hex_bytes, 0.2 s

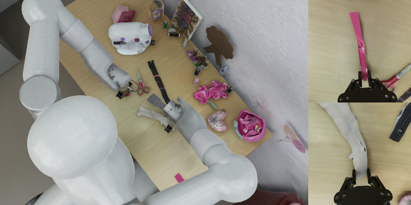R 83 1307 204, 0 100 -3, 68 2 73, 26. L -128 1308 359, 3 100 0, 58 -2 81, 13. Camera 1326, 0 97 23, 100 0 0

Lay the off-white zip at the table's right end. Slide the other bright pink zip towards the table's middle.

57283081A7FA7FF89CB3B62C78E8028227F79B3E19
